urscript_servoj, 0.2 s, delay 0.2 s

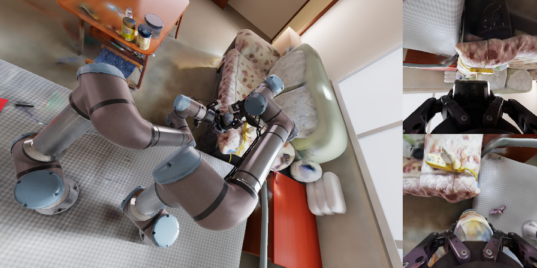R joints 67 -81 75 -84 -90 -121, 562 -325 217, 0 0 -100, -99 -15 0, 82. L joints 45 -56 94 -204 -119 8, 566 -333 172, 26 -94 -21, 97 26 0, 85. Camera -6 -12 801, 55 -25 -79, 26 -85 45
servoj([1.1708, -1.4145, 1.3176, -1.4719, -1.5795, -2.1078]) # right
rq_move(15) # right
servoj([0.7780, -0.9695, 1.6407, -3.5597, -2.0694, 0.1370]) # left
rq_move(8) # left

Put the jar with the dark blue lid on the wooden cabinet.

rq_move(131) # right
rq_move(112) # left
